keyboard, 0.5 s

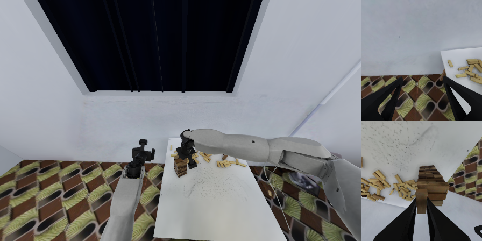R 26 591 373, -4 99 11, -93 0 -35, 21. L -237 582 430, -7 46 89, 99 15 0, 89. Base. Camera 769, 0 61 79, 100 0 0

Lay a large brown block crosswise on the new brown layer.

R> d2 f5 s1 z21
